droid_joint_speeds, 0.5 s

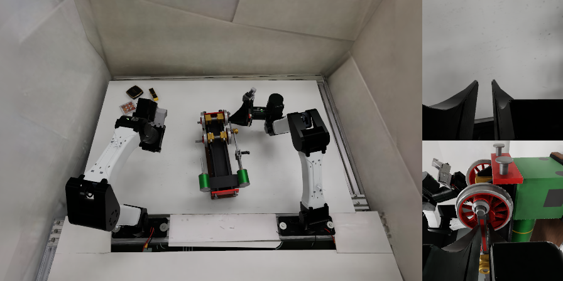R joints 12 135 73 62 -74 90, 416 -44 127, 7 100 0, 0 0 -100, 9. L joints -12 78 63 -53 1 1, 269 252 141, 37 -8 -93, -21 -98 0, 18. Camera -178 44 953, 51 0 -86, -1 -100 0

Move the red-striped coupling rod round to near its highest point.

[0.00, -0.01, -0.01, -0.01, 0.00, 0.00, 0.94, 0.00, 0.00, 0.00, 0.00, 0.00, 0.00, 0.80]
